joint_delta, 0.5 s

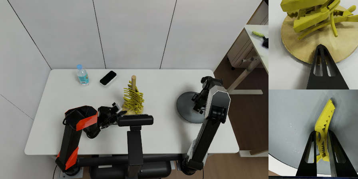R joints -15 116 -88 59 1 -158, 323 -426 24, -3 -1 -100, 62 78 -3, 15. L joints -43 118 -18 -82 -12 8, 285 36 15, 54 -76 -37, -82 -57 -2, 0. Camera -151 5 953, 54 -2 -84, -1 -100 2

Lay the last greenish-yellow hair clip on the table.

R661424524545500812485 L502511507525500498500
